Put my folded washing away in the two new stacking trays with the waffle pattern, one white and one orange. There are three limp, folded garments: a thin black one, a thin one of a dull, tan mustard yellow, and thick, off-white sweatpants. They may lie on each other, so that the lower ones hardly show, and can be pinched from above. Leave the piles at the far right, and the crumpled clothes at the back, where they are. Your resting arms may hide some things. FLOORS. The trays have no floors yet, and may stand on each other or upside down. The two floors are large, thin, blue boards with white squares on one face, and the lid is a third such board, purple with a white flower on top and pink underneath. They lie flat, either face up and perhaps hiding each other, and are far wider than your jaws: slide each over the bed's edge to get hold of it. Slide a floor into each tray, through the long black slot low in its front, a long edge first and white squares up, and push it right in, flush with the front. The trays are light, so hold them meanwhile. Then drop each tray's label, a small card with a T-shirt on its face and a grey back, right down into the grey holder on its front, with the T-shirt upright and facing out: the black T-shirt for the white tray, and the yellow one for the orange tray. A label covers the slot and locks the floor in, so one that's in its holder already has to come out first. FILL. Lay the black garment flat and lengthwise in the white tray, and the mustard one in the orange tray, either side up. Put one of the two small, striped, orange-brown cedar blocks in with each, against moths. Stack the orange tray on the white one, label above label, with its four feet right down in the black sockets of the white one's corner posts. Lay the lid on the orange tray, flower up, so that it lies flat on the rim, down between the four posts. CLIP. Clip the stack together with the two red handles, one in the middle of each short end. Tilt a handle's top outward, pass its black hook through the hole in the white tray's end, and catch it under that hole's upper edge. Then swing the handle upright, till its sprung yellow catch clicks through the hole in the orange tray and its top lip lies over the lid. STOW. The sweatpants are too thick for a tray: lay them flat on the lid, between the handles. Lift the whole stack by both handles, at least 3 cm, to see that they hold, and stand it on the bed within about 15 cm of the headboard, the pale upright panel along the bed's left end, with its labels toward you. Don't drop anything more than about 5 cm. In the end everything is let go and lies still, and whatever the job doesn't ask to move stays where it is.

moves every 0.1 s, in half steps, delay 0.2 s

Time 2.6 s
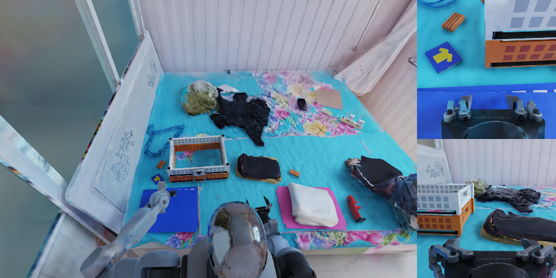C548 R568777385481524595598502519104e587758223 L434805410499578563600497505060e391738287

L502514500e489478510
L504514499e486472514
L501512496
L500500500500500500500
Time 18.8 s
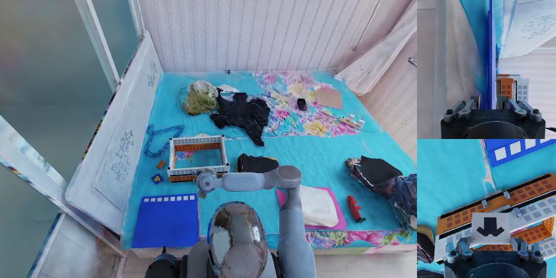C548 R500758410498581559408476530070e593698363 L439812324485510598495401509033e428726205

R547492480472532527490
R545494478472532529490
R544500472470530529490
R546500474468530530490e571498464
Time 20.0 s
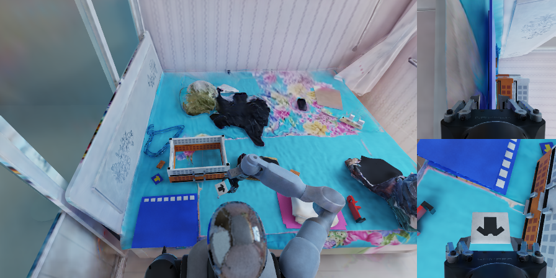C548 R527773394461592507471481594070e631713338 L439812324485510598495401509033e428726205

R546630472470530525490
R547628476470530525490
R532596487480520515490
R519566495492510503490
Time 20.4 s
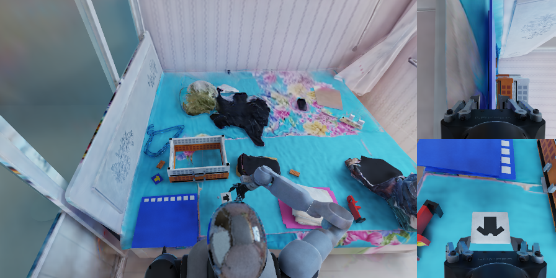C548 R535798388444583498493498600070e638723325 L439812324485510598495401509033e428726205

R502534500
R500528498
R500516500
R500508500
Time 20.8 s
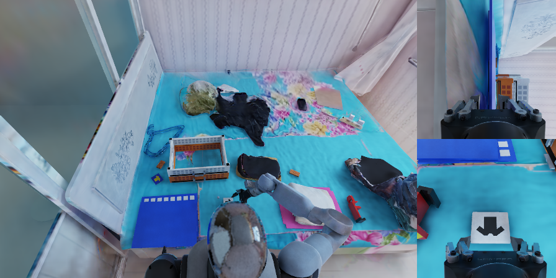C548 R538808388443582498498501600070e638728321 L439812324485510598495401509033e428726205

R500502500500498502519
R500502500500498502519
R500502498500500500515
hold
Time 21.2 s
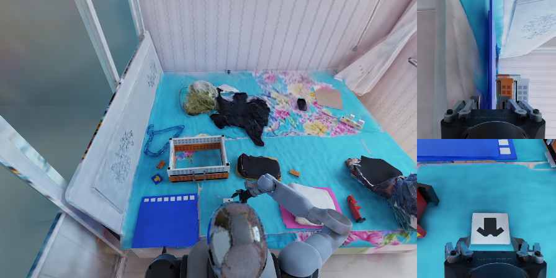C548 R538808388443582497497501600084e638728321 L439812324485510598495401509033e428726205

hold
hold
hold
hold
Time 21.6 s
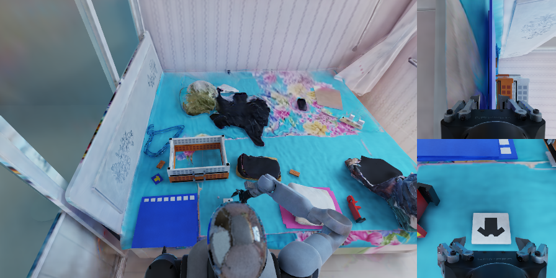C548 R538808387443582497497501600087e639727321 L439812324485510598495401509033e428726205

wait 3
R508482501
R514464502
R514428510
R508406513
R479384530502498498500
R452378540
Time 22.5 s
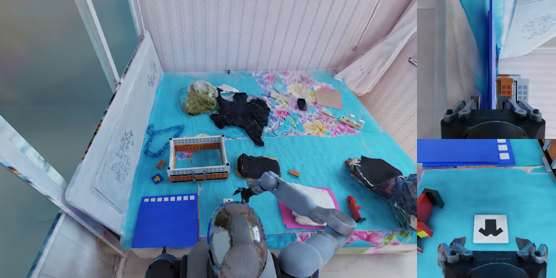C548 R540797388443582497497502600087e639724323 L439812324485510598495401509033e428726205

R429376548504496497500
R433386550
R424406557501498496460
R421426564501498496460
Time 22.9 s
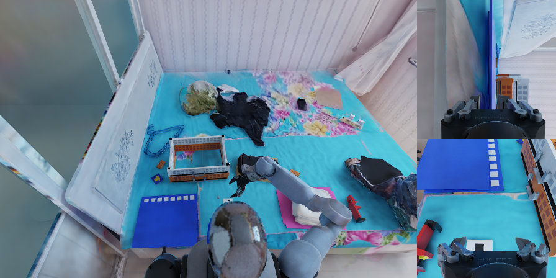C548 R529773396445583496496502600087e632718335 L439812324485510598495401509033e428726205

R406452570501498494463
R404470579501500494482e397444586
R396488582499498492493
R397498590501498492500
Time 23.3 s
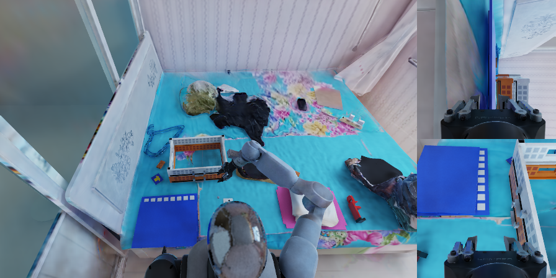C548 R509762409448585495493501600042e613711351 L439812324485510598495401509033e428726205

R391502591501500492500
R395500590499500492500
R443498558e398460523
R493500530e473476507
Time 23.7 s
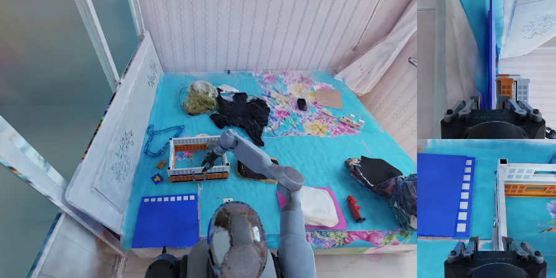C548 R485762426452588493489502599041e589703363 L439812324485510598495401509033e428726205

R519504517
R505500503
hold
hold
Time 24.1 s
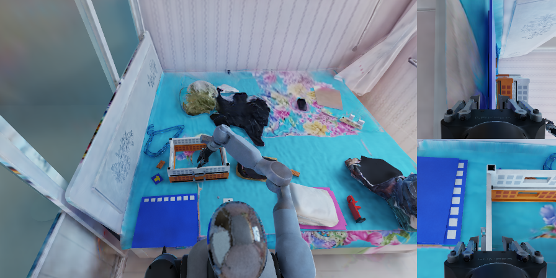C548 R484762429453588494491502600041e579700365 L439812324485510598495401509033e428726205

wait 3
R496518499 L501500506500498500500
R493538497 L500500512500496500500
R491552493 L499498531
R493548493 L497500543
R495530497e498500500 L497496533
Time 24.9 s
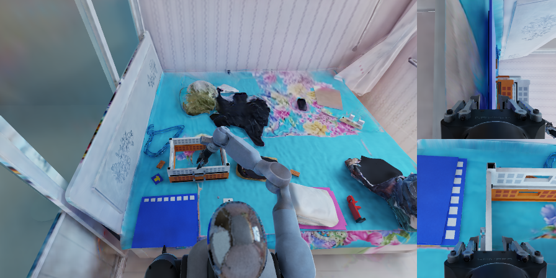C548 R483768429453588494491502600041e579702365 L439813328483510598495401510033e428727205

R495526497e498494500 L498486514
R498526502 L499482504
R496526499 L498480502
R495522497 L496486501
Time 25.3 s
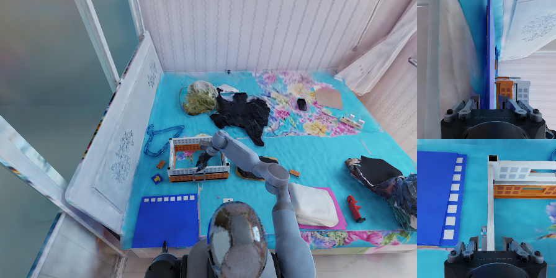C548 R482773429453588494491502600041e578703365 L439811331483510598495401509033e428729206

R498512498500502500460 L498486500
R500506498500502500460 L498486500
R502502498500500500471e500488502 L498484502
R502502500500500500489e500484502 L498484502
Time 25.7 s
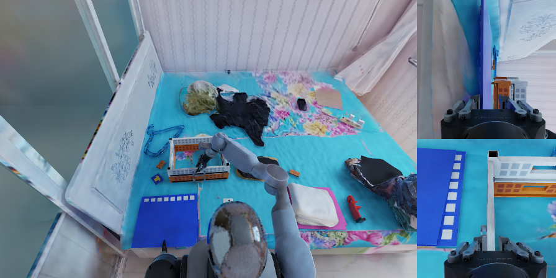C548 R481775428453588495492502600012e577704365 L439808331483510598495401509033e428726205

R502502500500500498488 L498486502
R502502500500500498488 L500492500500502502467e501492496
L500496500500502502467e502496498
L498500500500500500479
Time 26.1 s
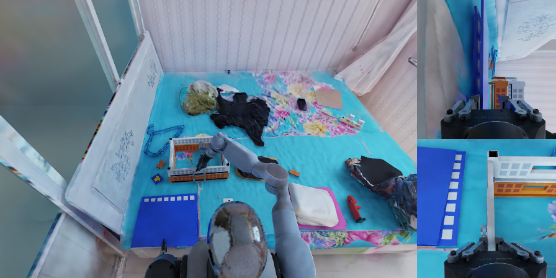C548 R481775428453588495492502600012e578702365 L439805331483510598495401509021e427725205

hold
hold
hold
hold
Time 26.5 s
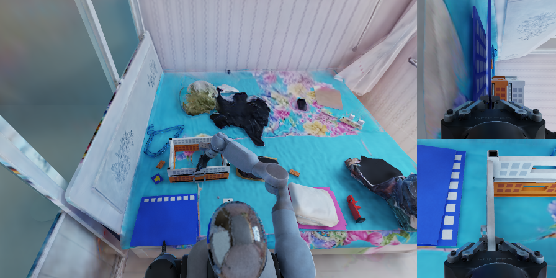C548 R481775428453588495492502600012e577702365 L439806331483510598495401509005e427724205

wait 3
R500490500 L513492496499504504496
R500480500 L529482491499508506496
R500468500 L541452493506512521496
R496458503 L546426496510516539496
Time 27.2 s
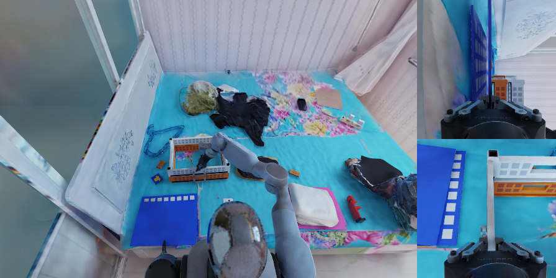C548 R482775428454589494492503600012e577701365 L441804330485509598498400509005e427723204

R494450503 L548410498514518546496
R494448503 L550408498514518548496e518460477
R503448506503502504490 L545414503514518548496e536464472
R509448507502506502490e522460498 L527418506516514548496
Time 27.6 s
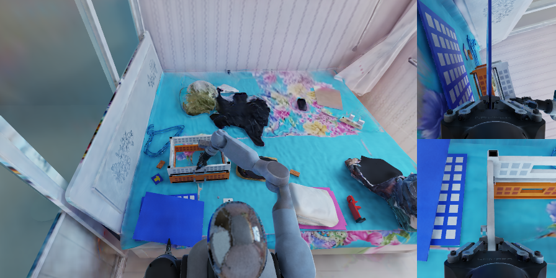C548 R482768428455589494492503600012e579697366 L450787331497497600530405498005e426717203

R528464510502516502490e544468495 L523424514516514548496
R545480513504522501490 L524430520516516548496e526480484
R557492511502524502490 L517438528516518548496e539494481
R550490506500522502490 L501446532516514548496
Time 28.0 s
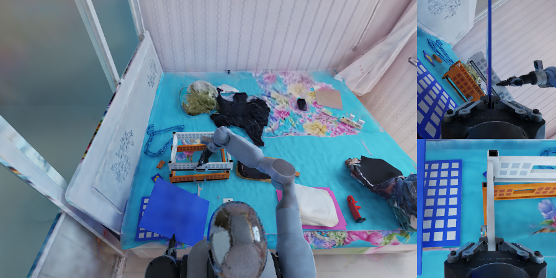C548 R490763430454589501506503600012e587690364 L456769334514486598563425480005e430712199

R550488506502522500490 L500450538516516550496
R559490513504524497490e541414479 L503450542518518550496e514524500
R561492512504524497490 L505450542518518550496e524536500
R557492511504524499490 L499452541520514549496
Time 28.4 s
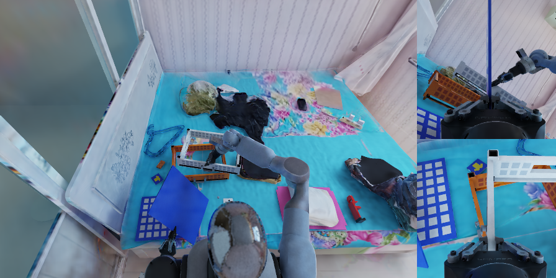C548 R500763431454588507522504597012e596682361 L457760341530484594580451466005e432713198

R554490509502524500490 L506456537520514547496
R554490509502524500490e527450477 L514462536522514547496e502544514
R553488512504524499490 L520466533524512549496e518554511
R555490511504522499490 L517468532526506546496
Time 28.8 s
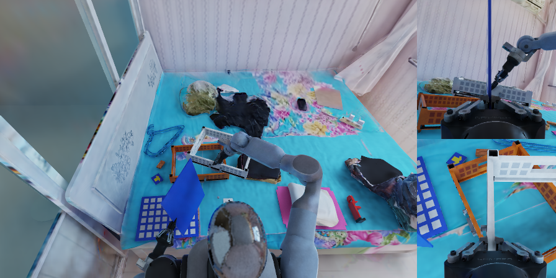C548 R511763433456589516540503591012e604673357 L459752348545485588587486453005e434720200

R537492506502516502490 L523474527526504546496
R523490504502512502490e504468487 L528478522528504546496
R505490503e487460492 L532482519532502543496
R499488506 L535486518533502541496e543556515
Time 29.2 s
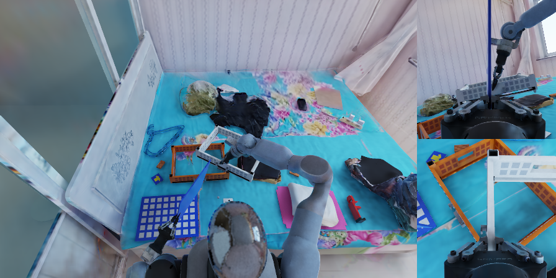C548 R521763434459589522553503585012e607667354 L465747353555488583581531450005e439731203

R495488505 L537490518533502541496
R495488505e479470497 L537494518533500541496
R493488505e473460496 L534502521531500541496e516542524
R499490504 L532508523531502541496e497538529
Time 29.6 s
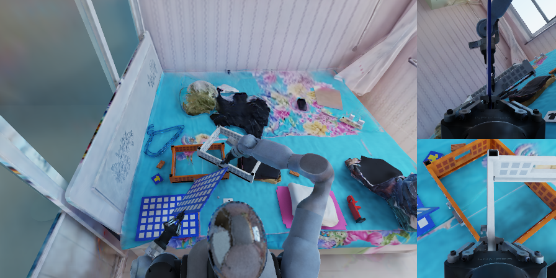C548 R521763434459588523553503585012e606663353 L473746355560489580567561458005e445740206

R500496502 L532520523532508543496
Re471466497 L525528528530506544496
Re461458496 L518536536529504542496e446526539
R505498503 L521542531529508542496e426518543
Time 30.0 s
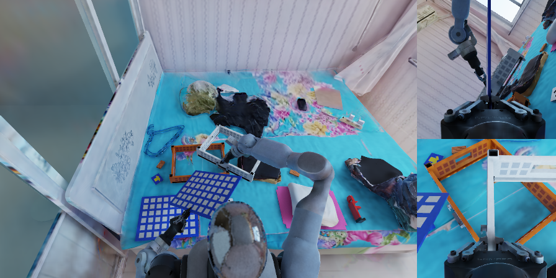C548 R520762434458588523553503585012e603659352 L479751360564493577541587474005e447749212

R503498504 L521550529528510544496
Re469470497 L519550531525508542496
Re463466496 L521538541519500527496e472524539
R502498502 L524530547510492513496e469514532
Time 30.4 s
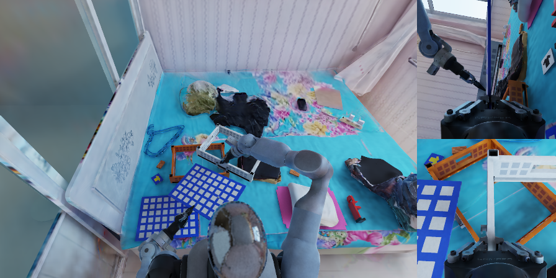C548 R520762434458588523553503585012e600655352 L484762365569501573508599491005e440754220

L528524532503494508496
L524512522502496502496
Re477482498 L512502512e475498510
Re479484497 L507498503e470492505
